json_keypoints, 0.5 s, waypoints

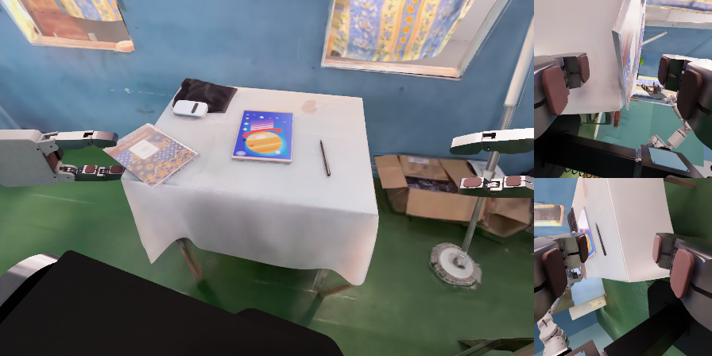R 548 -259 99, 21 79 -57, -15 -55 -82, 101. L 397 563 5, 52 -84 -18, 11 -14 98, 102. Base. Head 19 50. Camera 59 19 503, 61 21 -76, 32 -95 0
{"right": {"points": [522.4, -354.5, 167.9, 557.5, -226.2, 149.1, 538.9, -292.5, 49.9]}, "left": {"points": [334.5, 663.5, 27.0, 403.2, 554.3, 65.4, 390.0, 572.0, -54.6]}, "base": [0.0, 0.0, 0.000], "head": [0.323, 0.868]}

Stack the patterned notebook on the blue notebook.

{"right": {"points": [522.3, -354.5, 167.8, 557.6, -226.3, 149.1, 538.8, -292.4, 49.9]}, "left": {"points": [341.1, 651.6, 25.4, 405.3, 548.1, 24.3, 401.1, 554.4, -16.8]}, "head": [0.322, 0.868]}
